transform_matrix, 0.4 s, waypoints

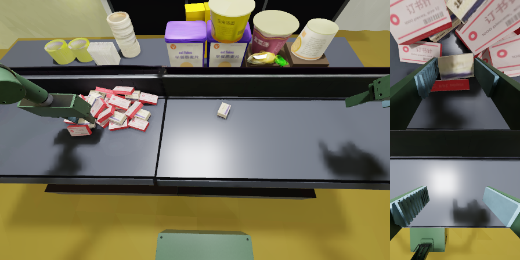R 624 -408 191, 37 0 -93, -1 -100 0, 86. L 657 459 38, 18 2 -98, 0 -100 -2, 54. Base. Head 14 41. Camera 366 32 520, 46 3 -89, 2 -100 -2
right matrix: 0.930 -0.006 0.367 0.624 -0.007 -1.000 0.002 -0.408 0.367 -0.005 -0.930 0.191; gripper: 0.086
left matrix: 0.984 -0.004 0.176 0.657 -0.008 -1.000 0.018 0.459 0.176 -0.019 -0.984 0.038; gripper: 0.054
base: 0.000 0.000 0.000
head: 0.245 0.712

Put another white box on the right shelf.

right matrix: 0.930 -0.006 0.367 0.624 -0.008 -1.000 0.003 -0.408 0.367 -0.005 -0.930 0.191
left matrix: 0.985 -0.010 0.172 0.656 -0.013 -1.000 0.019 0.458 0.172 -0.021 -0.985 0.105; gripper: 0.048
head: 0.243 0.712
